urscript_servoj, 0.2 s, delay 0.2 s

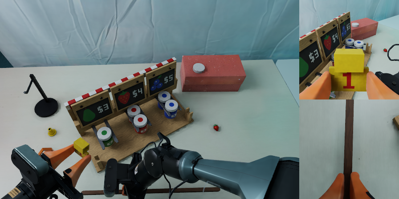R joints 51 98 -49 36 32 -64, 159 13 79, -5 42 -91, 100 -3 -6, 10. L joints -56 44 -14 -52 -18 45, 202 110 248, 75 -62 -24, -63 -77 1, 43. Camera -13 -46 746, 59 -3 -80, -5 -100 0
servoj([0.8912, 1.7181, -0.8520, 0.6354, 0.5606, -1.1204]) # right
rq_move(230) # right
servoj([-0.9714, 0.7702, -0.2501, -0.9002, -0.3056, 0.7860]) # left
rq_move(145) # left

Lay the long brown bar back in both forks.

servoj([0.8861, 1.5527, -0.9911, 0.4339, 0.8094, -0.6417]) # right
rq_move(255) # right
rq_move(255) # left
